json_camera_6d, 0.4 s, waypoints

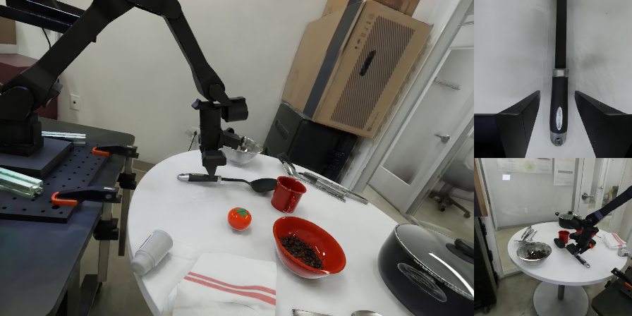R -79 36 696, -4 90 44, 21 43 -88, 44. Camera 359, 29 -88 -37
{"arm": {"position": [-0.079, 0.036, 0.696], "rotation": [0.977, -0.060, 0.205, 0.210, 0.433, -0.877], "gripper": 0.044}}

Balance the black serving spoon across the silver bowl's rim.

{"arm": {"position": [-0.084, 0.060, 0.705], "rotation": [0.978, -0.058, 0.203, 0.208, 0.436, -0.875], "gripper": 0.042}}
